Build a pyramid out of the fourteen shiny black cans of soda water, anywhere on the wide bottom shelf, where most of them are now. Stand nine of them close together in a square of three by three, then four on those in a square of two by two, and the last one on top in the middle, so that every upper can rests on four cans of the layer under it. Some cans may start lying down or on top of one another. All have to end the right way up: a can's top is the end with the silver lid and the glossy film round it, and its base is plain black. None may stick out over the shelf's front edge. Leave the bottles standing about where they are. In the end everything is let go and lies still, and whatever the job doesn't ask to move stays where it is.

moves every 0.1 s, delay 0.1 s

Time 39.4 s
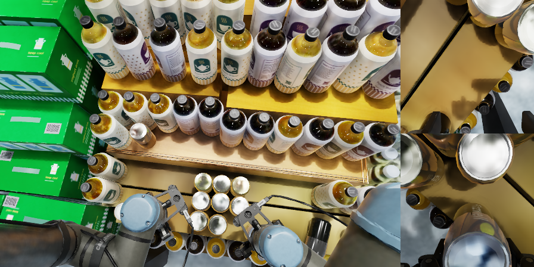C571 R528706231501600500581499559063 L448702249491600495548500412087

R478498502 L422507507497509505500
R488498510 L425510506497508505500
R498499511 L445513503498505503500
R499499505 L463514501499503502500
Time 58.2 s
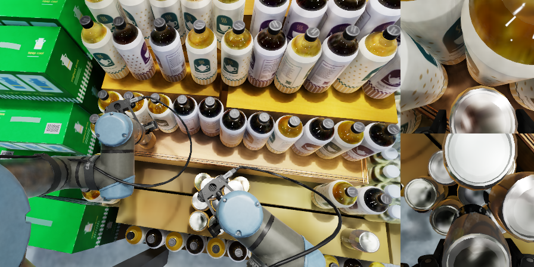C571 R510684249500600500580500560064 L435690318487594532593500538077

R501502500 L499503502
R501502500500499499514 L500500501500500500460
R501500500500499500507 L500498501500500500460
R501500500500500500512 L500496501500500500460
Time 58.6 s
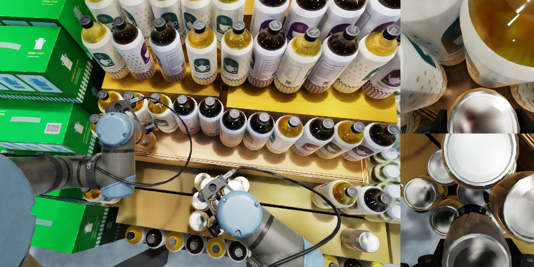C571 R511685249500600500579500561068 L435691318487594531593500538064

R501500500500500500507 L500493501500500500460
R501490500500500499515 L503488495500501500460
R501479500500500499512 L507484489500503500460
R507469499500500500512 L518483471500509500490
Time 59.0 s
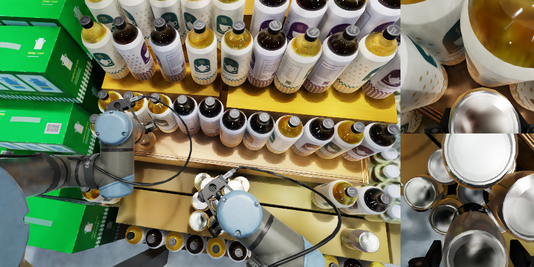C571 R511682249501600500579500561087 L436687316487594531593501537064

R514467497 L527484458501515500490
R538479493 L533487447501521500490
R557493489 L533488448501524500490
R574509486 L532490449500527500490
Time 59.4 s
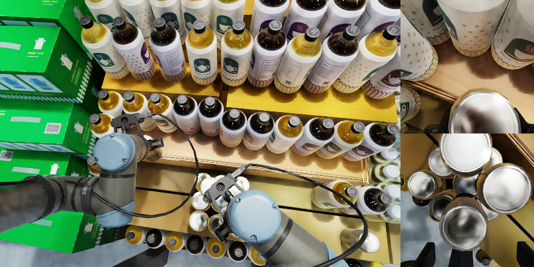C571 R522673247500600499579500561087 L446683300494594534599501515064

R574513486 L532490451500528500490
R576518486 L532491452500529499490
R575519486 L533492452500529499490
R575521486 L533492452500529500490
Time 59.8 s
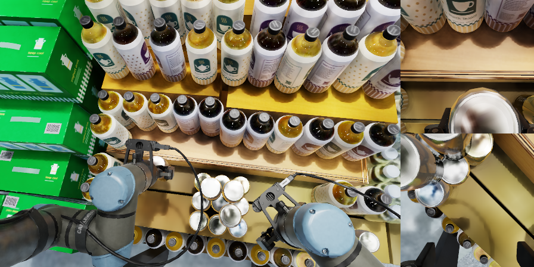C571 R548679242500600500579500561087 L458680282507594533598500479064

R574523485 L533492453501529500490
R574525485 L533492453501529500490
R573525485 L534493452500529499490
R573526485 L537493451500527500490
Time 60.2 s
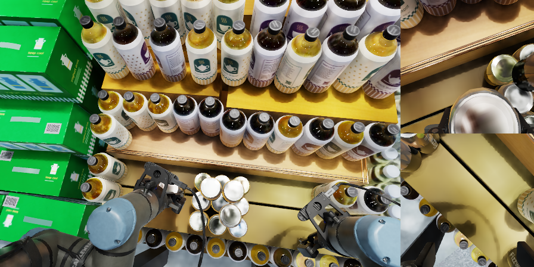C571 R575687237500600500579500561087 L470677264518594528584500445064

R573527485 L539493450500526500490
R572529485 L540494456501521500490
R571530486 L539493462500517500490
R566531486 L530495483500510500490
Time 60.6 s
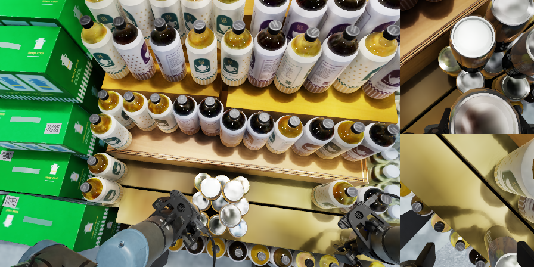C571 R601697232500600500579500561087 L484676248526594522565500424064

R562531487 L521496500500507500490
R543527490 L509499508
R529522494 L504499503
R511512497
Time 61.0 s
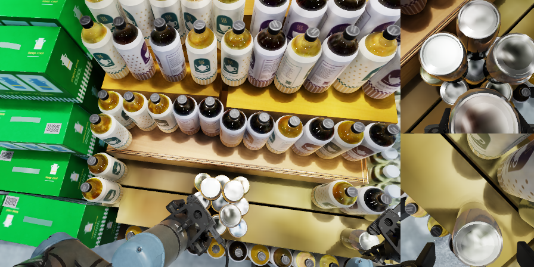C571 R618707229500600500579500561087 L489675248527594521561500420064

R506505498
hold
hold
R498508499 L507507505
R496516500 L514515511
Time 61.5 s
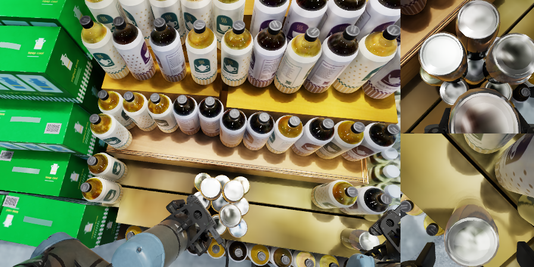C571 R619708229500600500579500561087 L489675248527594521561500420064

R495521500 L518521513
R497519501 L515522511
R498514501 L508518506
R499510500 L504514504
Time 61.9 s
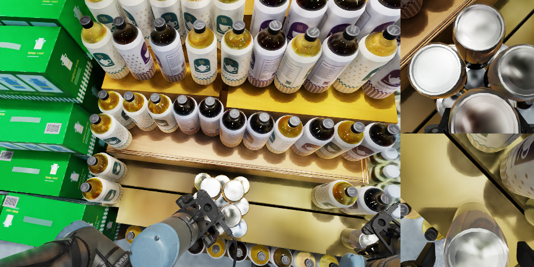C571 R618715229500600500579500561087 L495682252527594520561500420064

R499504500501500500460 L501507501
R500500500501500500460 L501505501
R500496500500500500460 L500502500
R500494500499500500460 L500502500
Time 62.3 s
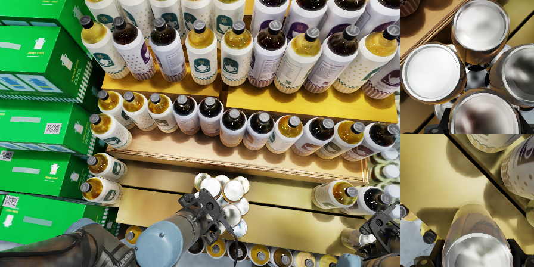C571 R618716229500600500579500561064 L495684252527594520561500420064

R494486502500500500460 L500501500500500500514
R487480504500500500460 L500501500500500500506
R467466508500500500460 L500500500500500500512
R452458513 L500500500500500500506
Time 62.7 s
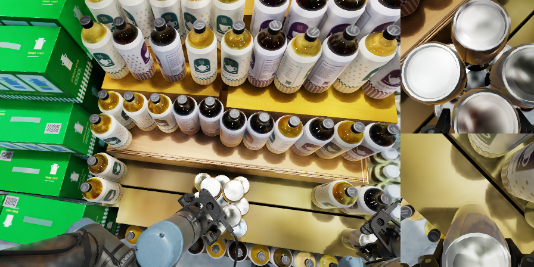C571 R614709230500600500579500561064 L495685252527594521561500420072

R439451516 L500490500500500500516
R437451517 L500479500500500500512
R435452517 L492464502500500501512
R435452517 L484459504
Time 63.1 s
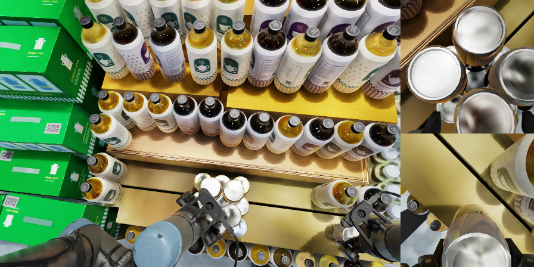C571 R591691236500600500579500561064 L495679252527594520561500420087

R434453517 L464455509497500503500
R434454517 L450457511495500505500
R433455519 L439458514494500508500
R433455519 L439459514494500509500
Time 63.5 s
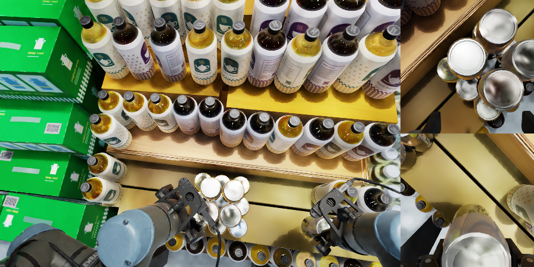C571 R568675242501600500579500561064 L479663256521597515560499420087

R432455519 L437460514493500510500
R431456518 L437460514493500510500
R430458518 L437461515493500509500
R430459518 L436462515494500509500
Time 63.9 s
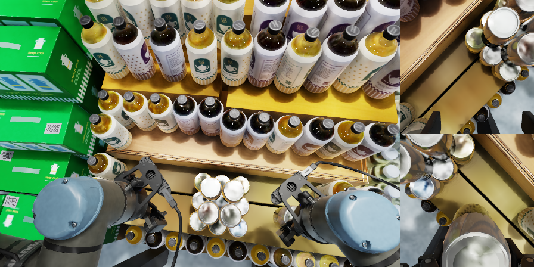C571 R543659248501600500579500561064 L456649260509599507560500420087

R430461518 L439465514495500507500
R429462518 L442466513496500507500
R430469517 L457475510497500504500
R433475517 L469482507498500503500
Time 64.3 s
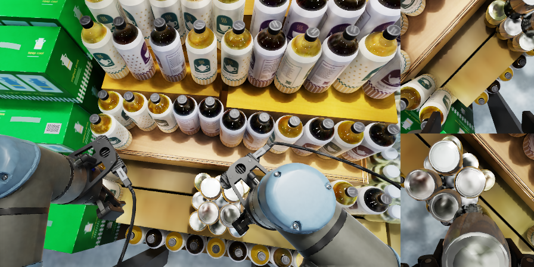C571 R518645255500600500579500561064 L435637265501600501561500420087

R452492512 L486492503
R468504508 L493496502
R488509503
R493503502
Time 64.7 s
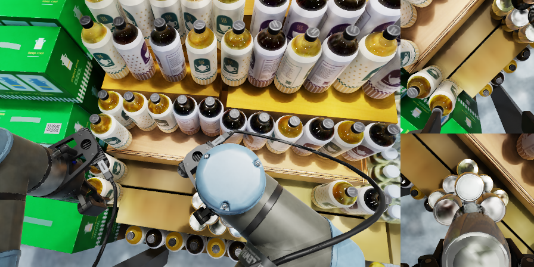C571 R504645258501600500579500561064 L432635266500600500560500420087

hold
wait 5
R500510500
R500519499
R500524499
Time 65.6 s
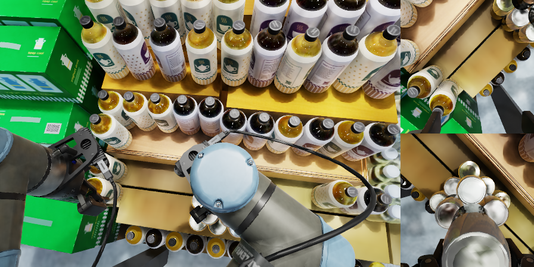C571 R504647259500600500579500561064 L432635266500600500560500420087

R501521499
R501516500
R501512499
R500507500
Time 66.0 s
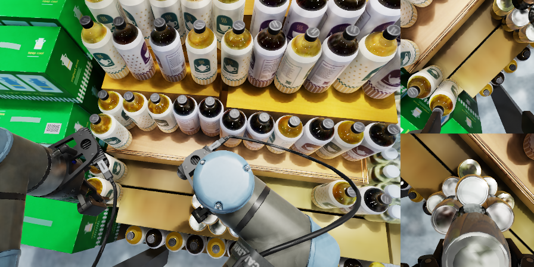C571 R504653259500600500579500561064 L432635266500600500560500420087

R501505500
R501503500
R501502499
R501501500500500500514
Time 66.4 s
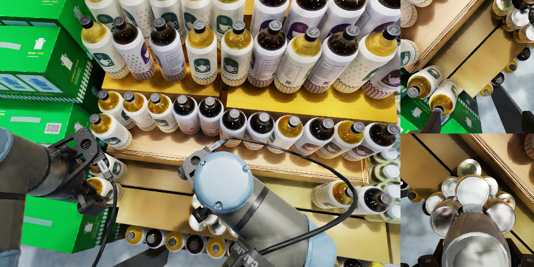C571 R504655259500600500579500561064 L432635266500600500560500420087

R500501500500500500507
R500500500500500500512
R500500500500500500507
R500490500500500500515
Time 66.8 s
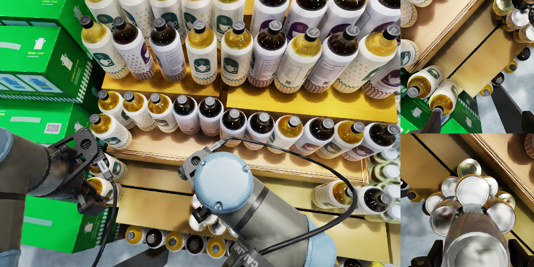C571 R504655259500600500579500561075 L432635266500600500560500420087

R500480500500500500512
R507470499500500500512
R515468497
R538473494
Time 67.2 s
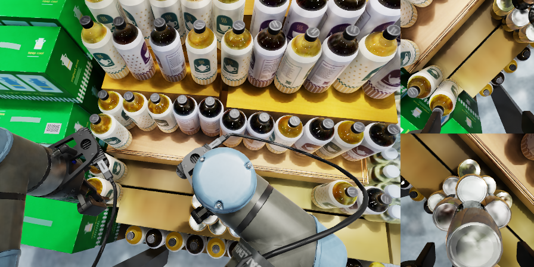C571 R506646258501600500579500561087 L432635266500600500560500420087

R555479491
R571487488
R573488488
R575491488
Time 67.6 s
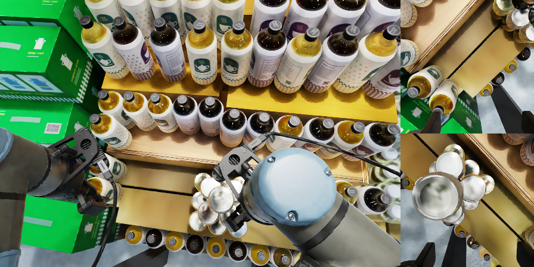C571 R528640254500600500579500561087 L432635266500600500560500420087

R574491488
R575493487
R575493487
R571495487
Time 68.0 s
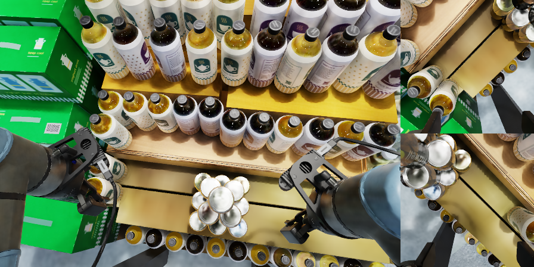C571 R554636250500600500579500561087 L432635266500600500560500420087

R565495488
R548497491
R535498493
R516499497
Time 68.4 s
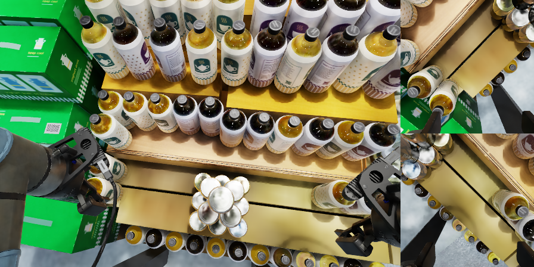C571 R573635247500600500579500561087 L432635266500600500560500420087

R508499499
hold
hold
hold
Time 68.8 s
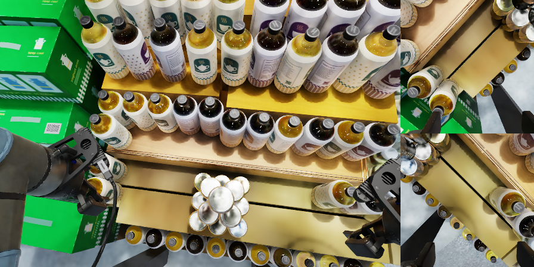C571 R575635247500600500579500561087 L432635266500600500560500420087

hold
hold
hold
hold
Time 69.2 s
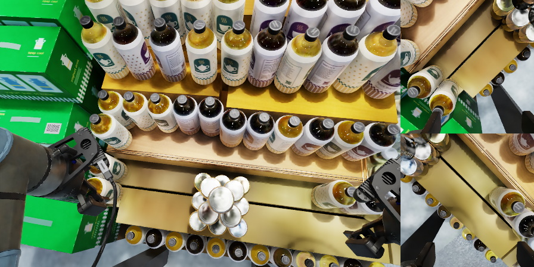C571 R575635247500600500579500561087 L432635266500600500560500420087

hold
hold
hold
hold
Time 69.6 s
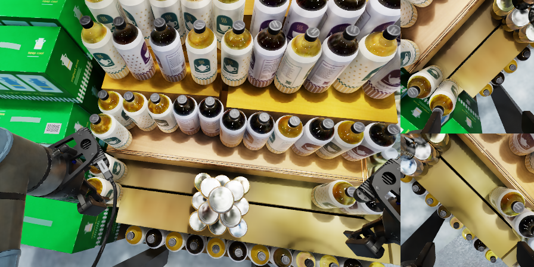C571 R575635247500600500579500561087 L432635266500600500560500420087

hold
hold
hold
hold
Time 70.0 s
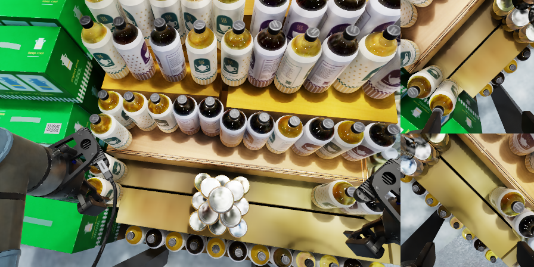C571 R575635247500600500579500561087 L432635266500600500560500420087

done
